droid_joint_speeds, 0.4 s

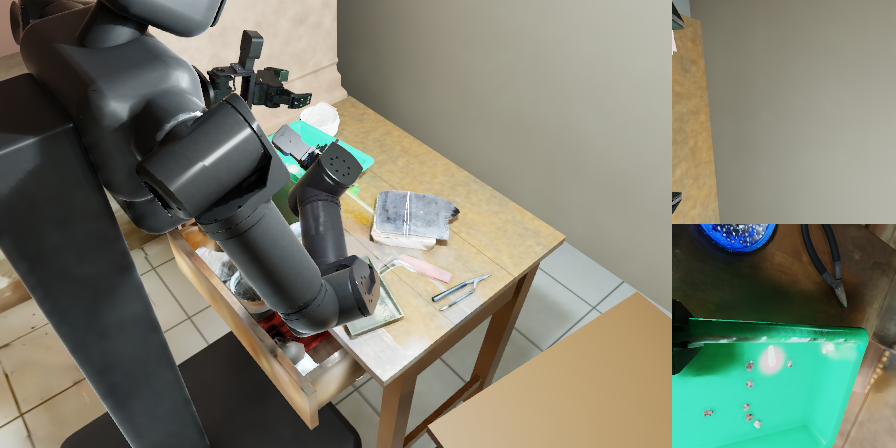R joints -15 -22 55 -108 30 33 53, 365 77 68, 18 61 -77, 93 15 34, 4. L joints 22 9 3 -137 8 40 -6, 466 220 228, 96 -15 -25, -16 -99 0, 107. Camera -188 -701 920, 44 54 -72, 77 -63 0

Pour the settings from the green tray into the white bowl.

[0.00, -0.31, -0.05, -0.24, 0.05, -0.15, 0.07, 1.00, 0.00, 0.00, 0.00, 0.00, 0.00, 0.00, 0.00, 0.00]
